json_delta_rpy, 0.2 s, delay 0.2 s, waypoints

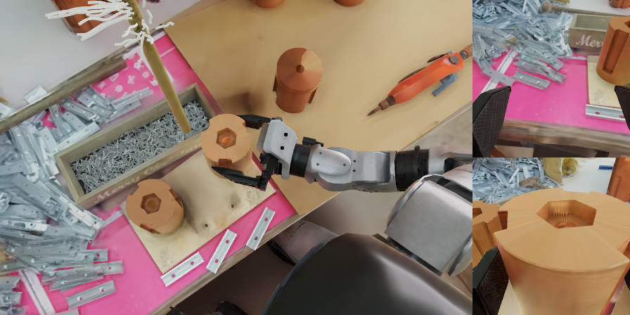R 255 -130 123, 91 37 -16, 38 -93 -1, 78. L 163 150 125, 95 -12 -31, -13 -99 -2, 82. Camera 119 16 756, 17 -21 -96, -79 -62 0

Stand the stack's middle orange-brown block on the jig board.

{"right": {"position": {"x": -2.1, "y": 18.8, "z": -26.0}, "rotation": {"roll": 0.3, "pitch": -1.2, "yaw": 3.0}, "grip": 0.74}, "left": {"position": {"x": -0.1, "y": 0.1, "z": -0.1}}}
